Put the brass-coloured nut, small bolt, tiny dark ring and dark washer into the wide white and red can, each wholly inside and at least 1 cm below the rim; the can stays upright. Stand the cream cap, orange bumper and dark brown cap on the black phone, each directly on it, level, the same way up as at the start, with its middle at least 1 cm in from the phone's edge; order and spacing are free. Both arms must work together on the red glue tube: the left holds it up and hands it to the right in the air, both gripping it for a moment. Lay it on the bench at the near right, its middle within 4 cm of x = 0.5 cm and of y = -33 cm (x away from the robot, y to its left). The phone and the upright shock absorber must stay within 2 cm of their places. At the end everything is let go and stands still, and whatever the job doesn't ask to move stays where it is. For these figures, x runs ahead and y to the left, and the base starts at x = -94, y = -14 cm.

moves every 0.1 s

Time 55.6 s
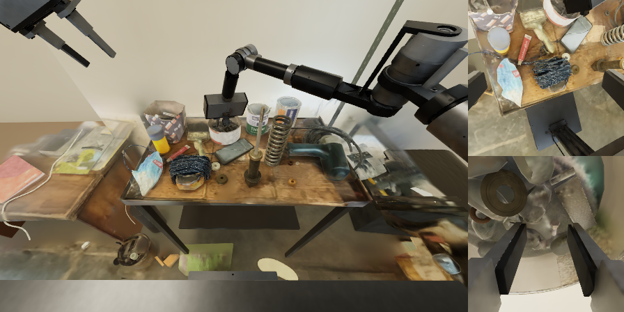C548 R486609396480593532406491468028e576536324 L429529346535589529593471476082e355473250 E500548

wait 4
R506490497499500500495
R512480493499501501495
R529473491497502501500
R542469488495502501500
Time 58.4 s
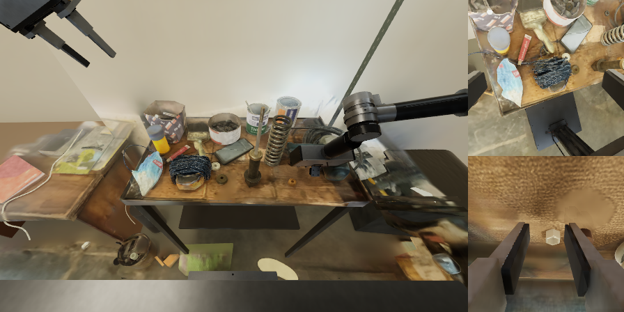C548 R566619347500590544400501498024e647514304 L429529346535589529593471476082e355473250 E500548

hold
hold
R500504504501501500500
R499509509
R499508511
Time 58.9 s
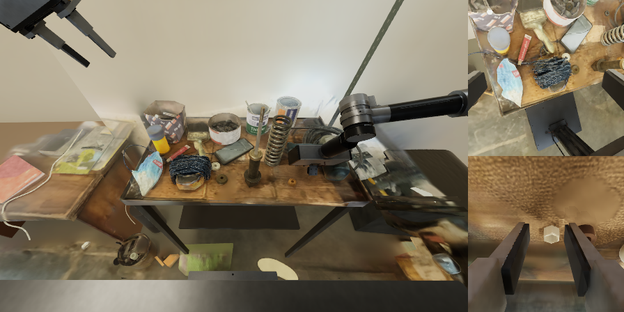C548 R566620350500589546400500500024e646515306 L429529346535589529593471476082e355473250 E500548

R500506512
R500503510e494496502
R500501507e494493501
R501500504501500499483
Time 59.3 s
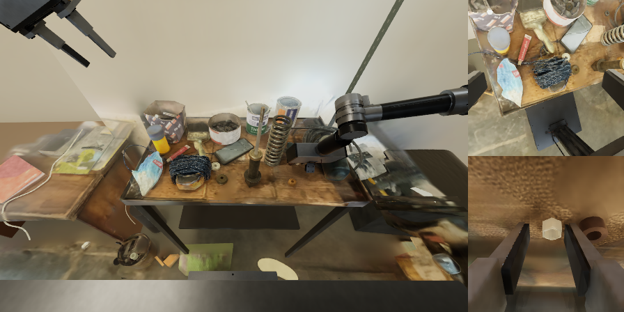C548 R566622353500589546400500500019e644515306 L429529346535589529593471476082e355473250 E500548

R500500501500500500483
R500500500500500500494
R500499500500500500494
R500499500500500500494
R500495497
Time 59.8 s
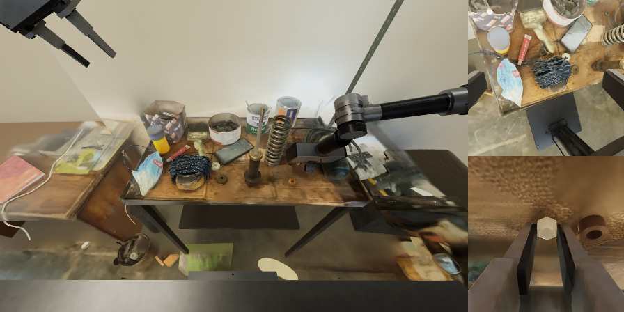C548 R566622353500589546400500500013e644514306 L429529346535589529593471476082e355473250 E500548

R500491494
R500485490
R499480487
R499487493
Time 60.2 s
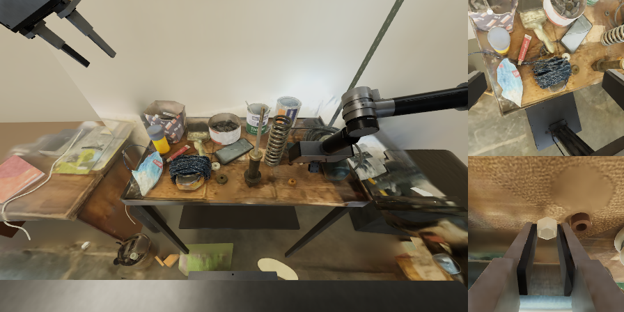C548 R565616349500589546400501499013e645511304 L429529346535589529593471476082e355473250 E500548

R500496499e498493497
Re498495498
hold
hold
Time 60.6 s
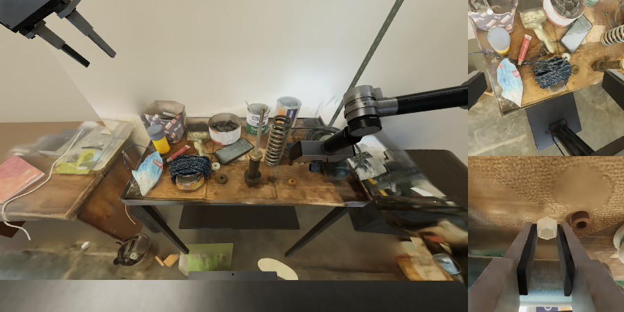C548 R566615349500589546400501499013e645509303 L429529346535589529593471476082e355473250 E500548

hold
R501488497499500502490
R501476495499500504490
R499462502497500508490
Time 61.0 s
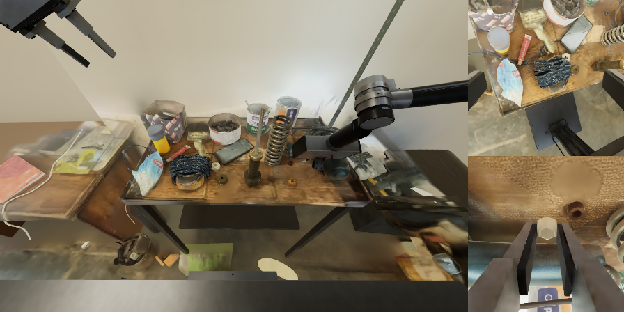C548 R566609348496590543400496499013e649508299 L429529346535589529593471476082e355473250 E500548

R498451508494499512490
R493449523492500511490e516498485
R486451535490502509490e495497502
R477459542491502506490
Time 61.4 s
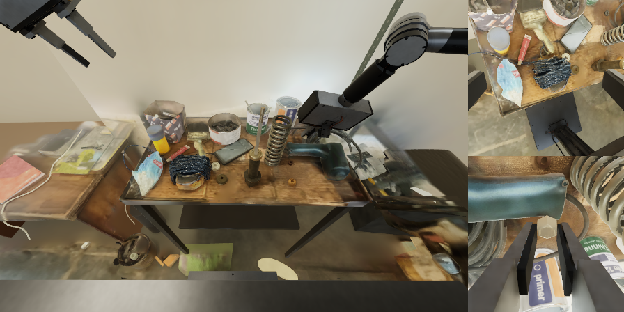C548 R561588359483593532402482502013e652508296 L429529346535589529593471476082e355473250 E500548

R469467544490501504490
R461479541491501502490
R453486537493500501490
R447495529494500500490
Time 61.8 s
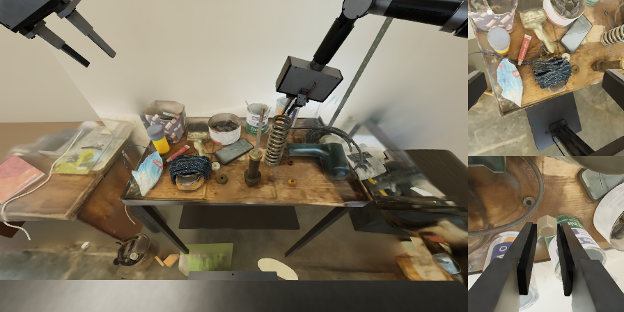C548 R544579376481596520402479505013e631509309 L429529346535589529593471476082e355473250 E500548

R442503523496501499490
R441511518499500499490
R439516515
R442522512503499500490
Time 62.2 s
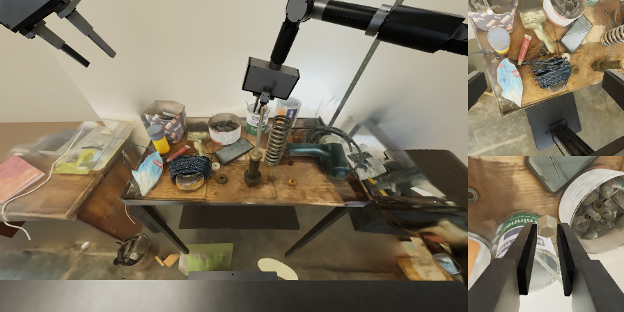C548 R519584384482596519402480506013e605514318 L429529346535589529593471476082e355473250 E500548

R443527510505500500490
R448532509505500500490
R449536508506498501490
R459536508506499501490
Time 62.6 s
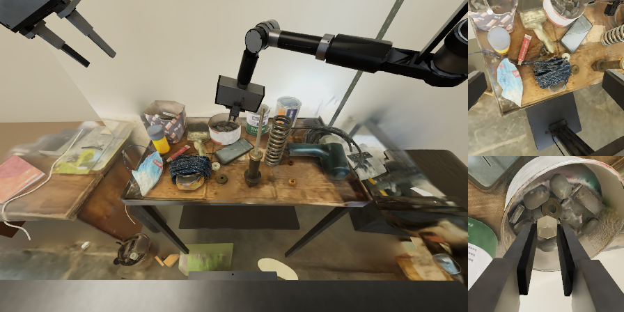C548 R497597388480594527402478503013e588521321 L429529346535589529593471476082e355473250 E500548

R468535507505499500490
R479527506503499500490
R489520505
R496510502500500500514
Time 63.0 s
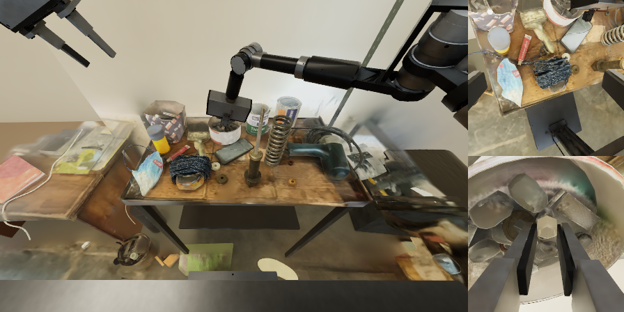C548 R489608391479593531403478502018e580528322 L429529346535589529593471476082e355473250 E500548

R499502500500500500512
hold
hold
hold
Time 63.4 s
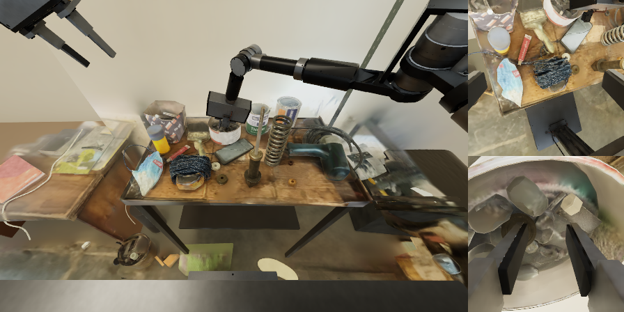C548 R489609391479593531403478502026e580528323 L429529346535589529593471476082e355473250 E500548

hold
hold
hold
hold
hold
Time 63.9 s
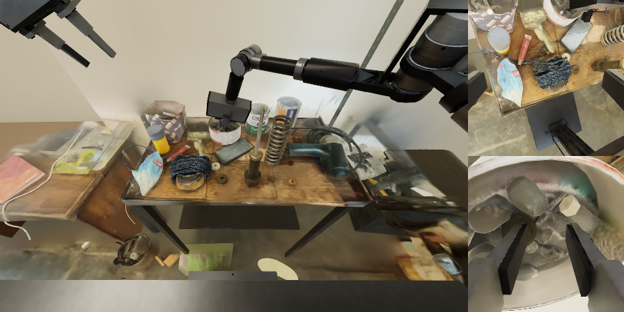C548 R489609391480593531403478502026e581528322 L429529346535589529593471476082e355473250 E500548

R502488496500500500518
R504477493499500500518
R510465485494500502500
R516457477489500503500
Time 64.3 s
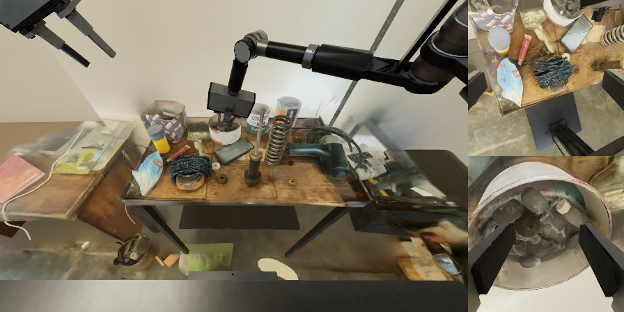C548 R492598385478595524403477504043e585523321 L429529346535589529593471476082e355473250 E500548

R523458469487501504500
R527462462487501504500
R530467458488501504500
R532469458488502504500
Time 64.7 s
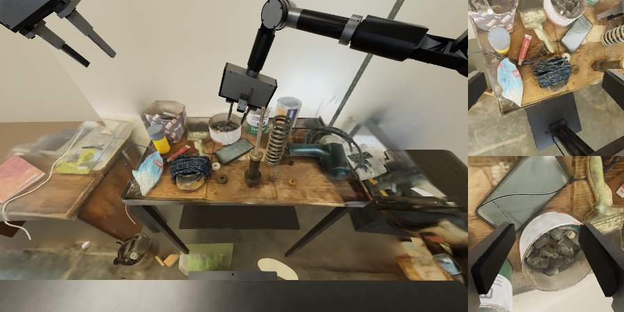C548 R504583368473596505404473510043e600516320 L429529346535589529593471476082e355473250 E500548

R534472457489502503500
R535474457490502502500
R537482457491501500500
R537489458492501499500
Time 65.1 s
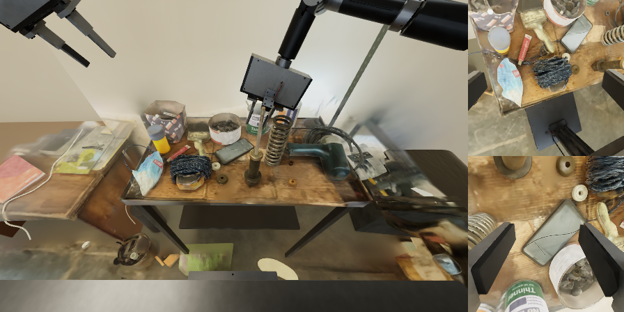C548 R519574348472595490405474517043e618512315 L429529346535589529593471476082e355473250 E500548

R536506466495500496500
R535522474499499493500
R536535480503498491500
R537545483505498490500
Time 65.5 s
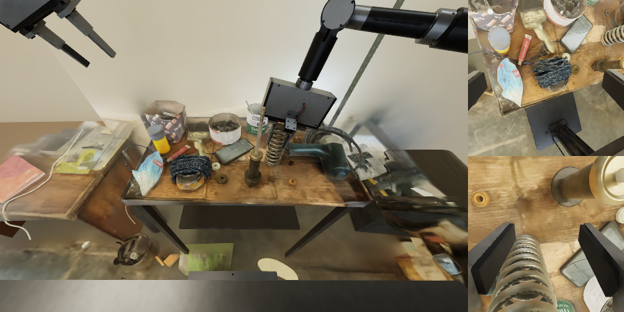C548 R534585337483598490402484515043e629511312 L429529346535589529593471476082e355473250 E500548

R537547483505498490500
R537547484505497490500
R533545486505498491500
R528542487505498492500
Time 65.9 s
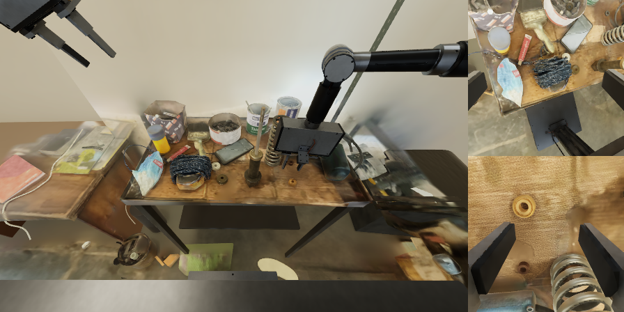C548 R549605331497600498401497510043e635512310 L429529346535589529593471476082e355473250 E500548

R519532491503498495500
R510523494
R505512498
R502502499
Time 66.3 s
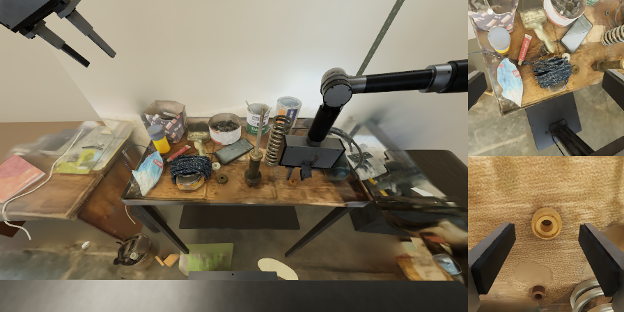C548 R554614328500600500400500509043e636514310 L429529346535589529593471476082e355473250 E500548

hold
hold
R500508501500500499500
R500516503
R500517502
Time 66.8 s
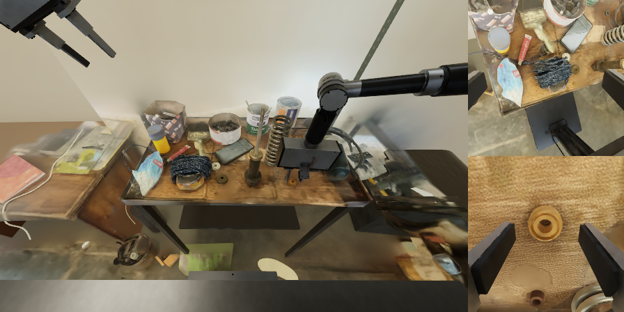C548 R553617329501600500400501509043e636515311 L429529346535589529593471476082e355473250 E500548

R501517500
R501513499
R500508499
R499503500500500500475
